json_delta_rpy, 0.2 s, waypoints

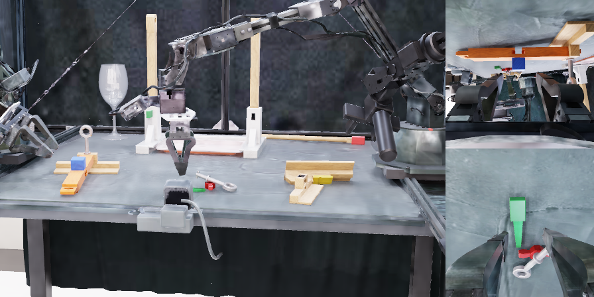R -191 15 47, 1 0 -100, 98 21 1, 34. L -163 283 70, 18 -85 -50, 98 14 12, 47. Camera -1398 -212 321, 97 12 -19, 12 -99 1

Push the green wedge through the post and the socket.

{"right": {"position": {"x": -7.5, "y": 5.2, "z": 13.3}, "rotation": {"roll": 2.1, "pitch": 0.7, "yaw": 0.5}, "grip": 0.66}, "left": {"position": {"x": -0.1, "y": -0.1, "z": 0.0}, "rotation": {"roll": 0.0, "pitch": 0.1, "yaw": 0.1}, "grip": 0.92}}
